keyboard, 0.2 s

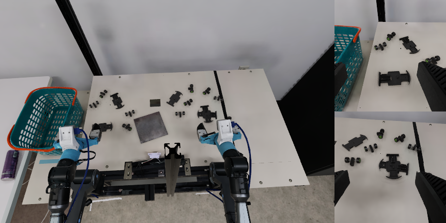R 202 754 369, -10 49 87, 99 -1 12, 95. L -368 733 345, -10 42 90, 99 2 10, 95. Camera 1061, -1 86 50, 100 1 0

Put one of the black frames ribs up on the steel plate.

R> a2 r9 w6 k1 q2 l2 L> f4 w4 k4 e2 j4
